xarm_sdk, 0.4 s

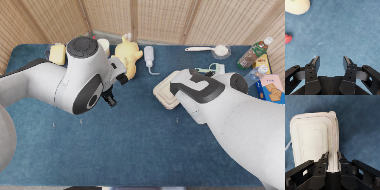R 534 -192 72, 21 26 -94, -64 -69 -33, 17. L 456 130 171, 0 1 -100, -75 -66 -1, 49. Camera 230 -29 833, 35 3 -93, 12 -99 1
right.set_servo_cartesian([534.5, -192.2, 71.7, -160.5, 1.0, -42.6])
right.set_gripper_position(170)
left.set_servo_cartesian([455.8, 129.6, 171.1, -179.7, 0.2, -49.0])
left.set_gripper_position(490)

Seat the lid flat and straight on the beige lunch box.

right.set_servo_cartesian([533.0, -196.3, 71.4, -160.7, -0.5, -43.1])
right.set_gripper_position(3)
left.set_servo_cartesian([455.9, 129.7, 171.1, -179.7, 0.2, -49.0])
left.set_gripper_position(491)
